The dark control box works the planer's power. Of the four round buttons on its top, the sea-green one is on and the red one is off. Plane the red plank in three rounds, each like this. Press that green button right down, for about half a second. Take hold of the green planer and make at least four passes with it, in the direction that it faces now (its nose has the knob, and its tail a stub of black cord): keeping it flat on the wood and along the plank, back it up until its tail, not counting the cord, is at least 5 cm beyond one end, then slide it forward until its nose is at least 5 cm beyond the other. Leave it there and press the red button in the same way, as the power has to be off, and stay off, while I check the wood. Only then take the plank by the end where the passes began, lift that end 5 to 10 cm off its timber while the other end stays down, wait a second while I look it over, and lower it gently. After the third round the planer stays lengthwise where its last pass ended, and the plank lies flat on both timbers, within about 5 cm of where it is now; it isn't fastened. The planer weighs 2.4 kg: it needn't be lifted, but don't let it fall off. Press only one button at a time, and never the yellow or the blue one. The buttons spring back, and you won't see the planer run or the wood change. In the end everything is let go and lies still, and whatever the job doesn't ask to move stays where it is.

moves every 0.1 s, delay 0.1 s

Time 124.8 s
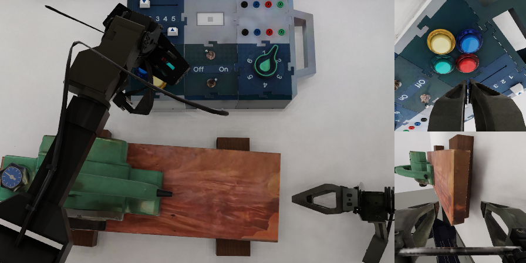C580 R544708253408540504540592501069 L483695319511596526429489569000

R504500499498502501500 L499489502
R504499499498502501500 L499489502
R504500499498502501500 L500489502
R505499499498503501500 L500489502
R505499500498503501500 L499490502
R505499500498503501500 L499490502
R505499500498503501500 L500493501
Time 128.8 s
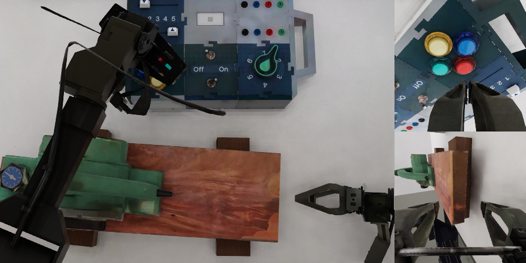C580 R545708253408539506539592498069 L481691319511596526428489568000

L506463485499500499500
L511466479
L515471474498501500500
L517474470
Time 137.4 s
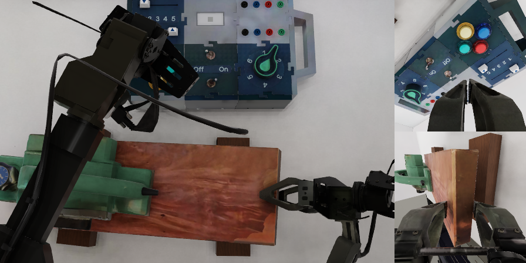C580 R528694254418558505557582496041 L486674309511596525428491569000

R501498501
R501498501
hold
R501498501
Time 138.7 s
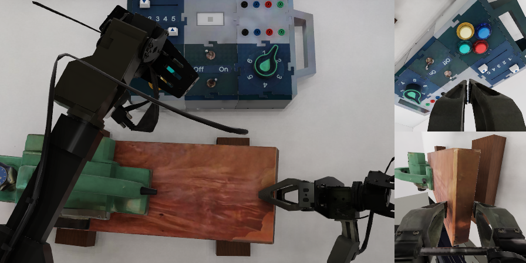C580 R529697255415552505552585500041 L486674309511596525428491569000

R512531499498502508490
R510530500498502507490
R509528500497502507490
R506524499497502506490
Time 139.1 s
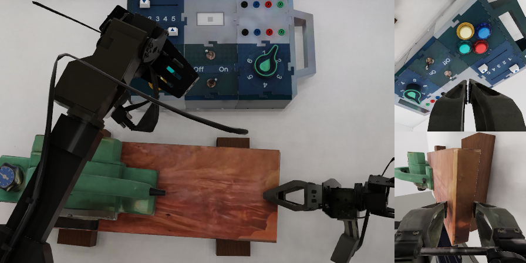C580 R531706255410544505544590501041 L486674309511596525428491569000

R505522499497502505490
R504519498497502504490
R503517498497503504490
R503514498496503503490
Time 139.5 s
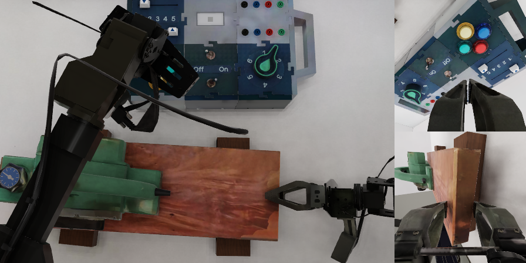C580 R532711255408539505539592502041 L486674309511596525428491569000

R502512498496502502490
R503509498496502501530
R502507498496502500530
R502507497496503500526
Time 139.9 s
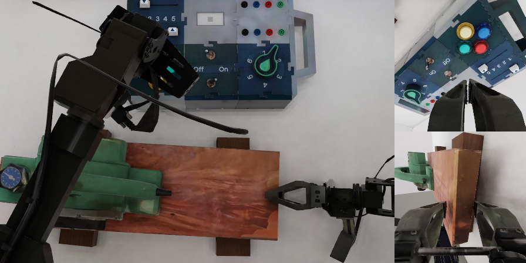C580 R532712256408538506538592504063 L486674309511596525428491569000

R502508495495502500507
R502508494494502500500
R502508493493502500500
R502508493493502500500
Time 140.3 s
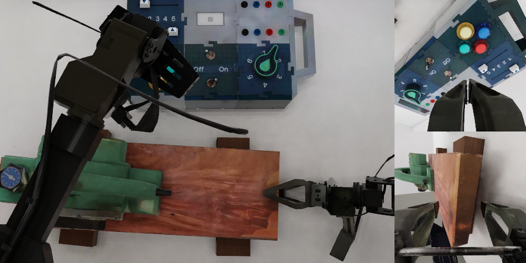C580 R532711256408538506538592504069 L486674309511596525428491569000

R513505492493502500500 L502506504
R525501490493502500500 L504512508
R534497490494503500500 L506519511
R537495491494504499500 L506522512
R531489491494504499500 L505522511499499500500
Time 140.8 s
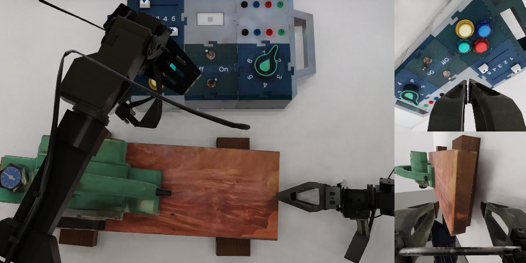C580 R540709255408538506538592504069 L488678311511596525428491569000

R526484492494503499500 L504523510
R517480492494502500500 L503522507
R510481493494503500500 L502520505
R505485494494503500500 L500518504
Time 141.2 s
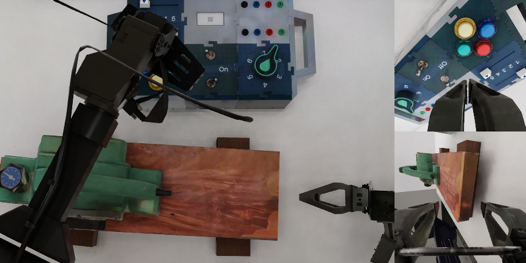C580 R546701254408539506539592504069 L489684314511596525428491568000

R503493494494503500500 L500514501
R502496492493503501500 L499514500
R502497492492503501500 L499514500
R502497492493503500500 L499515499
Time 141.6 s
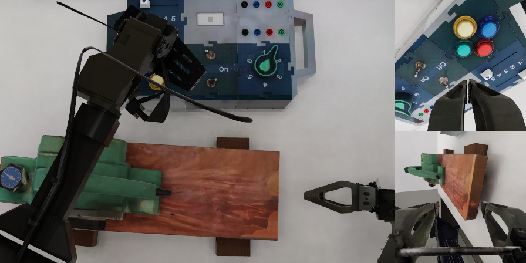C580 R547696255408539506539592505069 L489686315512596525428491568000

R503498493493503500500 L499515499
R502499492493503501500 L499514499
R502500493493503501500 L499512499
R502501493493503501500 L499512499
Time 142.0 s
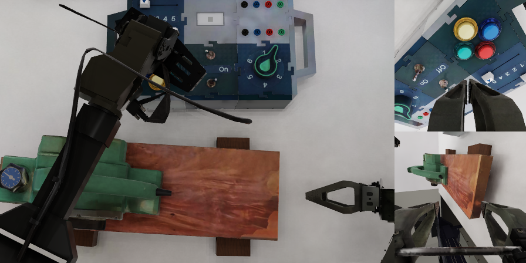C580 R547693254408539506540592505069 L489688315512596525428491568000

R502501493493503501500 L499513499
R502502493493503500500 L499512499
R502505493492503500500 L499510499
R502506493492503501500 L498509499
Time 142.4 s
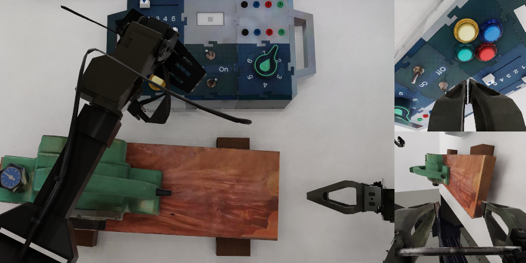C580 R547692254408540507540591505069 L489690315512596525428491568000

R502508493493503501500 L498509498
R502508494493503501500 L498508499
R502508494493503501500 L499508499
R502507494493503501500 L498507499
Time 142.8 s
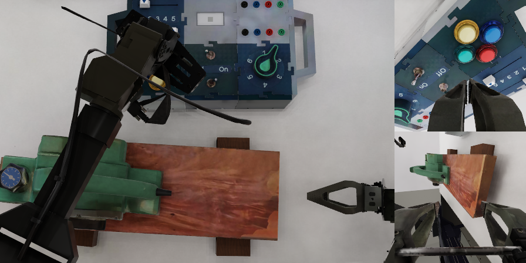C580 R546691254408539506540592505069 L489690315511596525428491568000

R502508494493503501500 L499506499
R502508494493503501500 L499506500
R503508494493504500500 L499506499
R503507494493503501500 L499506499
R503508494493504501500 L499506500
R502508494493503501500 L499507499
R503508494493503500500 L499506500
R503508495493504500500 L499506499
R503508495493503500500 L499506500
R503507495493503501500 L498506500
R502507495493503501500 L499506499
R503507495493503501500 L499506500
R503508495494504501500 L499506500
R503508495493504500500 L499506499
R503508495493503500500 L496521499498500501500
R503508495493503501500 L492536499496499502500
R502508495493503501500 L492534499496499501500
R503507495493503501500 L494530499497500501500
R503508495494504501500 L494526501
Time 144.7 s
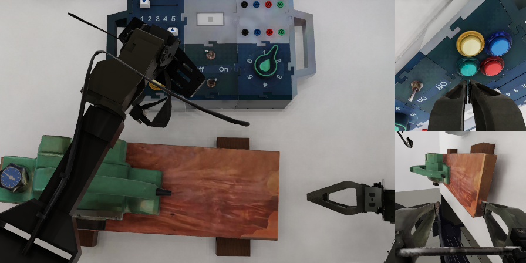C580 R546691254408539506540592505069 L489698314511597523428492568000

R503508496494504500500 L493529499497500501500
R503508495493503500500 L493528497496499502500
R503508494493503501500 L494525496496499502500
R503508495493504501500 L493522497497499502500
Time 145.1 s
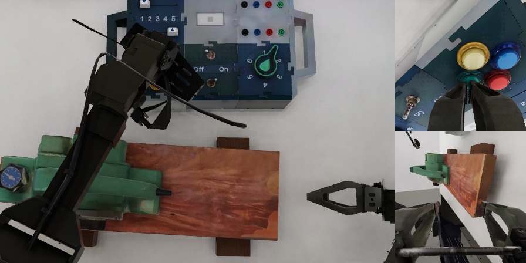C580 R546692254408540506540592505069 L489703314511597522428493569000

R503507495493504501500 L494520497497500502500
R503508495493503500500 L494518497497500502500
R503508494493503501500 L495509498498499501500
R503507495493503501500 L496500500499499500500
R502508495493504501500 L496490500
R503508495494504501500 L495481500
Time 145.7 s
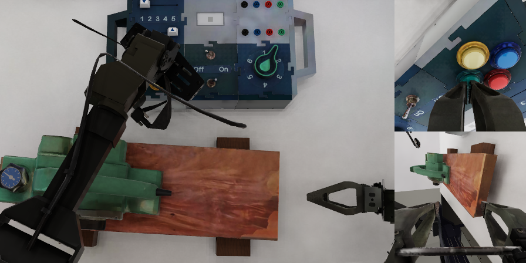C580 R546691254408539506540592505069 L489703314511597521428493569000

R497496496499498497500 L495468501500501501500
R492485495504493494500 L496456503501502501500
R487477496508489492500 L495449502501504500500
R484475496509488492500 L494447502501505500500
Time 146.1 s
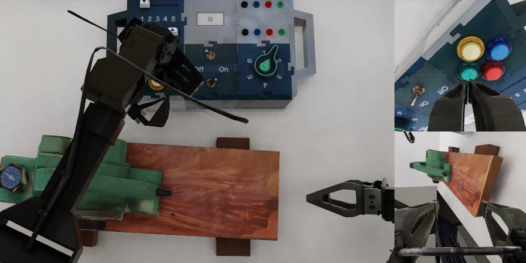C580 R544685254410544503544588517069 L488694313509598519430493571000

R482476498510488492500 L484453497501507501540
R480478498510489491500 L476458492501508501540
R475482499510489491500 L468466487500509501540
R472485500510489491500 L463475484499510502540
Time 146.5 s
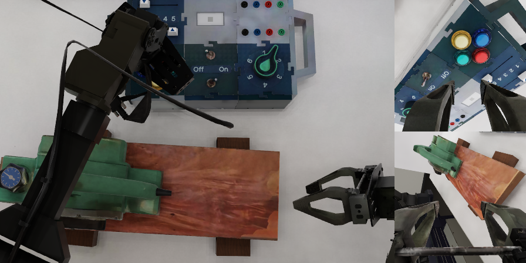C580 R536675253415553497547578541069 L483680310510598517438492578042

R469489502509490491500 L462483482499510502528
R467492503509491491500 L462487481498510503513
R466495504508492492500 L462489481498510502500
R466496504508492492500 L462491480498510502500
